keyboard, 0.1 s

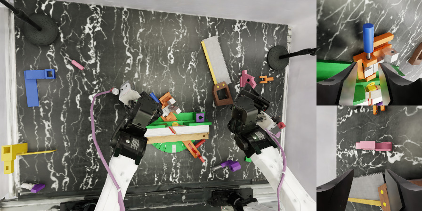R 462 635 6, 70 47 53, 3 73 -69, 51. L 105 664 -50, 34 83 44, 67 -54 51, 33. Camera 723, 18 98 -7, 98 -18 0

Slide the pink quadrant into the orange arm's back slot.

R> x1
